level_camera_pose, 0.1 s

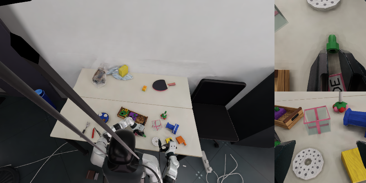R 230 926 283, -13 31 94, 98 17 8, 83. L 73 999 348, 65 66 -38, -51 0 -86, 16. Camera 1012, 2 79 62, 100 -3 0
R558732321487531594598517508083 L518750337565566462449500414016

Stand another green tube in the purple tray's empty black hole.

L518750337565566462449500414009
